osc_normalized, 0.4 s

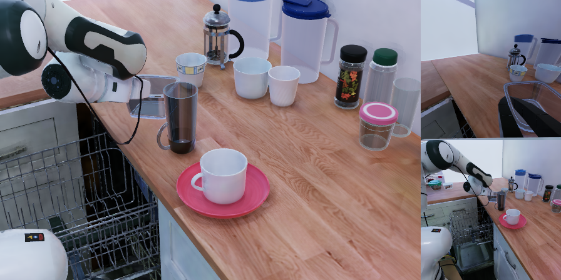R 643 428 82, 81 35 -48, 41 -91 3, 11. Camera -201 -610 798, 62 56 -55, 67 -74 0

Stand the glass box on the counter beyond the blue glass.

[0.004, -0.013, -0.043, 0.059, 0.020, -0.006, 1.00]
